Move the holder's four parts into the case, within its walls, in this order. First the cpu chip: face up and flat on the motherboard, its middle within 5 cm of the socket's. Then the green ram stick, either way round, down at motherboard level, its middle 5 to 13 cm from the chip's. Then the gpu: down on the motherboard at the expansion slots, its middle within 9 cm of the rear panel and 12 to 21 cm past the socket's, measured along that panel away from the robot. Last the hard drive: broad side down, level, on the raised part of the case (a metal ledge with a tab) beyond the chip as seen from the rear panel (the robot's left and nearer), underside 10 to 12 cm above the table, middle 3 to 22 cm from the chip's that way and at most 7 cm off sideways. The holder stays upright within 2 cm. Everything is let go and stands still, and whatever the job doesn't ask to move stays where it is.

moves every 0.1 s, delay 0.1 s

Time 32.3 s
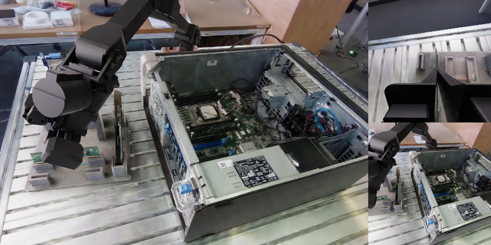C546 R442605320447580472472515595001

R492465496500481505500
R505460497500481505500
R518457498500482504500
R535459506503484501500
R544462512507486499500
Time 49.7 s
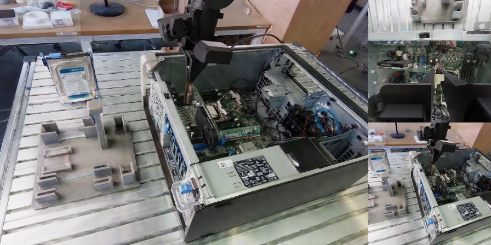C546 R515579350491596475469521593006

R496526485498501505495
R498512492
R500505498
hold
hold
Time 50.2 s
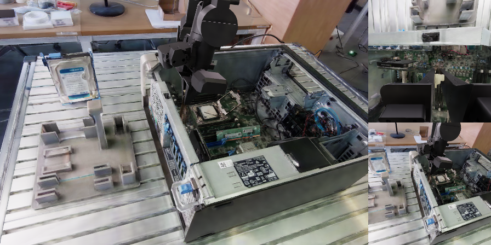C546 R514586347486596474469521593006

R500498499
R500498499
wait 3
R498505499
R497509497500499499495
R496514496500499498495
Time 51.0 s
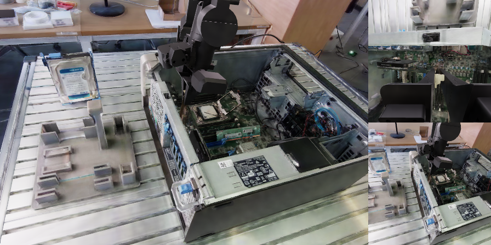C546 R513587346486595473470521593006

R495516494501499498495
R497514496
R499512498
R499509499
R500508499
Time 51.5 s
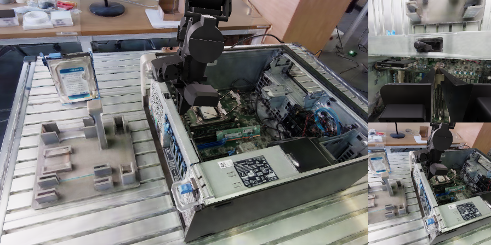C546 R512594345488596474469521593006

R500505500
R500502500
R500501501500500499525
R500500500500500499525
R501501500500500500521
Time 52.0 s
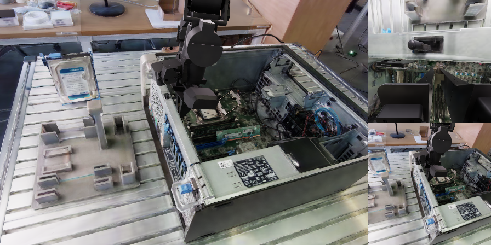C546 R511595345489596474470522593030

hold
hold
hold
hold
hold
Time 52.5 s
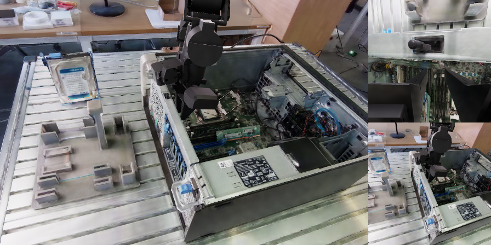C546 R512595345489596474469522593029

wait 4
R503492500
R505484500
R507471500
R508463499
R499456498501500504500
R490454497502500507500
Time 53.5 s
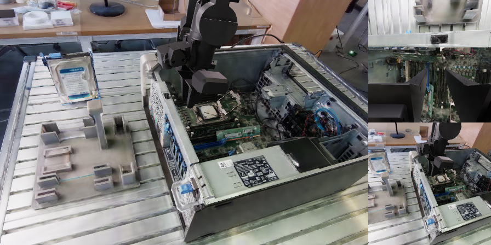C546 R514580344488596474469521593029

R470459501502500511500
R455467505502500513500
R442477514502499515531
R438481521501499515531
R437489530501498514518
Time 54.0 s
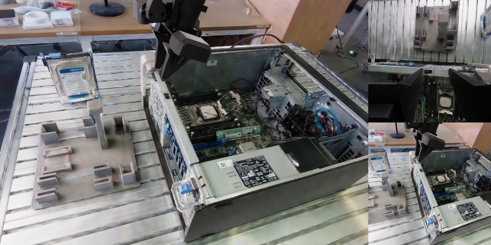C546 R492565348467592477464511593062

R439492536500497513500
R441502539499498513500
R443509540497498514500
R444516541499500514500
R444520541500502514500
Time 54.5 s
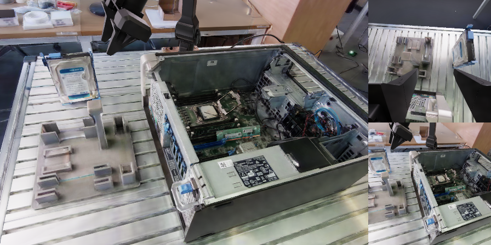C546 R462567367448581473459504591060

R453525536501503511500
R461529533502503509500
R477526522502501504500
R487521513500499501500
R496511504
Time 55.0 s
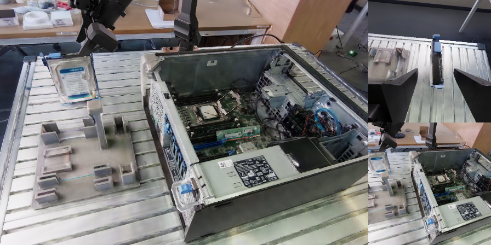C546 R445580381438575477462497593060

R499504501
hold
hold
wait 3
R497503499500500500485
R494506497500500500485
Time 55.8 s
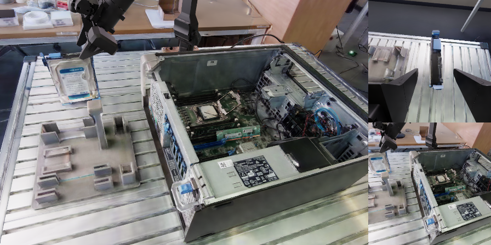C546 R445581381438575476462498592050

R491511496500500500495
R489514495500500500506
R488515495
R489515495
R490513496
